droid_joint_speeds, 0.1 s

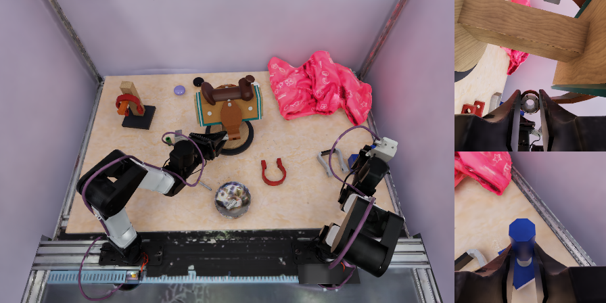R joints -31 69 10 47 -1 0, 293 -473 99, 85 -48 -21, -49 -87 0, 22. L joints -37 101 33 59 -7 -102, 360 13 126, 85 -49 -19, 25 7 97, 19. Camera -161 -26 951, 49 2 -87, 0 -100 -3

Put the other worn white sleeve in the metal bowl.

[0.01, -0.02, 0.00, -0.01, 0.01, 0.00, 0.91, 0.00, 0.00, 0.00, 0.00, 0.00, 0.00, 0.91]
